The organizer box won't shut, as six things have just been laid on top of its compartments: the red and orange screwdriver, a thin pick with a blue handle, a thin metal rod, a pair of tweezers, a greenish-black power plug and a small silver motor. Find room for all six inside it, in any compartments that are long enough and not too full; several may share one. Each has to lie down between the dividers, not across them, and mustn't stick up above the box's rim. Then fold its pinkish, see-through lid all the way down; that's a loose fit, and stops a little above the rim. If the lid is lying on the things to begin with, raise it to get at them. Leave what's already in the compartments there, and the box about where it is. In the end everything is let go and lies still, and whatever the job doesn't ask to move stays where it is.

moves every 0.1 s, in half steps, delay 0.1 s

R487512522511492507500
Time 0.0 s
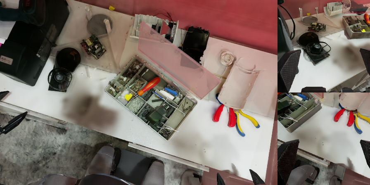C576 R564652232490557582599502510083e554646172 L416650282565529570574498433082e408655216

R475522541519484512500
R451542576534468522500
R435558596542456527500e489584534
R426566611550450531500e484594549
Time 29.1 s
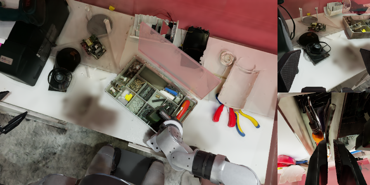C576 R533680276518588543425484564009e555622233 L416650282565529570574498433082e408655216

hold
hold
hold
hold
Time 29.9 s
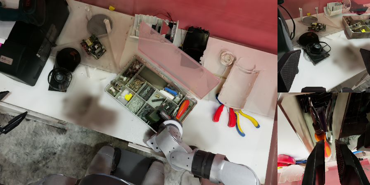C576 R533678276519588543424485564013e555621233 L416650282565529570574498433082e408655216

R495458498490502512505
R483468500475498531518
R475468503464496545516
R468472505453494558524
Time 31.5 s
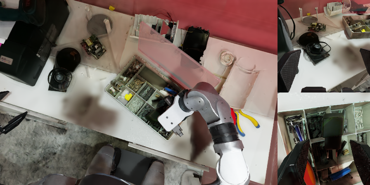C576 R524673279455588489435475572054e554630239 L416650282565529570574498433082e408655216

R496488501
R496490501
R499494503
R501496502
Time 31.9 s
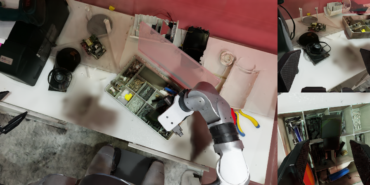C576 R523672279453588489435474572054e554629239 L416650282565529570574498433082e408655216

hold
hold
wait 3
R491514499
R482528496
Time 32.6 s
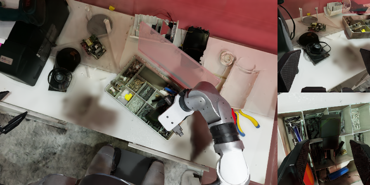C576 R523671280452587490436473572054e554629239 L416650282565529570574498433082e408655216

R477540496499498498500
R478548493
R485538495
R492530495
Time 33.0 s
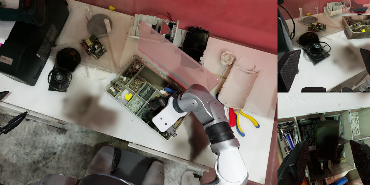C576 R519676279452587490435472571054e553631239 L416650282565529570574498433082e408655216

R496520495497498497492
R499516496497498497492
R501512497499500498460
R503510497499500498460
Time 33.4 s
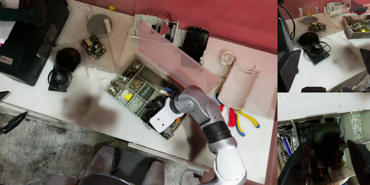C576 R518678279452587490435472571040e553631240 L416650282565529570574498433082e408655216

R503510497499500498467
R503510497497500497469
R503508497497500497469
R501508497497500499469
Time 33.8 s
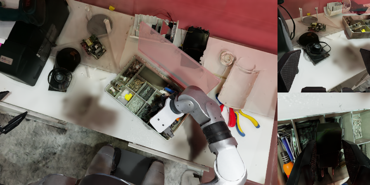C576 R518678279452587490435472571033e553631240 L416650282565529570574498433082e408655216

R502488499
R501470502
R500466517499520498490
R494468534505538502490
R492478560509566501490
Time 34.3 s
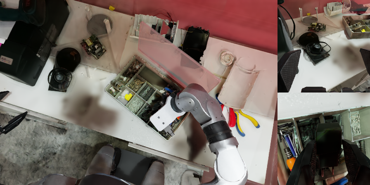C576 R519675281453588492439474575033e552629240 L416650282565529570574498433082e408655216

R493486579510584498490
R495492591512596498490
R498498592512600498490
R498502588512596498490
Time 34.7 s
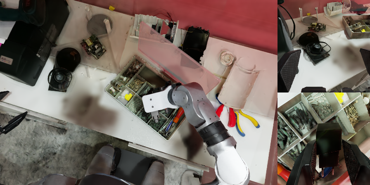C576 R518673292457588521480469593033e550626241 L416650282565529570574498433082e408655216

R502502587509594497490
R504500580510586498490
R508496574512578498490
R514494561510564498490
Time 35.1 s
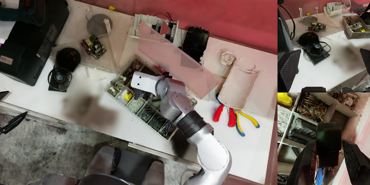C576 R515675304477587543528464589033e541626247 L416650282565529570574498433082e408655216

R512494551508554499490
R512490538508540499490
R512490527506528500490
R511488517506516498490e487510505
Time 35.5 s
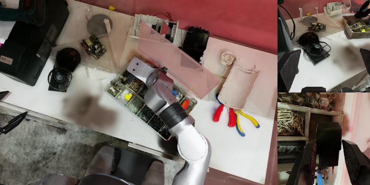C576 R515677310491586550552462576033e532629252 L416650282565529570574498433082e408655216

R506488511504508499490
R507488508506502498490
R507490506
R504492505
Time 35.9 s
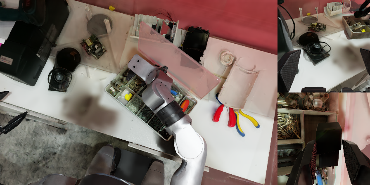C576 R515676311492586550556462573033e530630253 L416650282565529570574498433082e408655216

R505490507
R504492505
R503494503
R501494502
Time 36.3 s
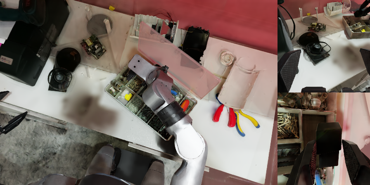C576 R516676311493585551556461573033e530630252 L416650282565529570574498433082e408655216

R499496503
hold
hold
hold
